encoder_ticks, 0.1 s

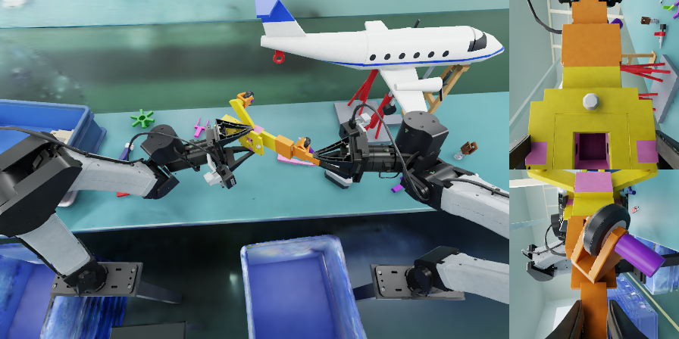R joints 26 67 33 20 -58 81, 218 -136 233, 10 99 -13, -6 -12 -99, 18. L joints -42 104 42 69 34 81, 278 19 209, 23 -97 10, -7 -12 -99, 76. Camera -85 -3 714, 49 1 -87, 1 -100 -1
2345,2811,2424,2274,1394,2969,18,1566,3230,2523,2834,2437,2968,76

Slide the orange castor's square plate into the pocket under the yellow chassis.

2356,2822,2427,2281,1409,2971,3,1566,3230,2523,2834,2437,2968,64
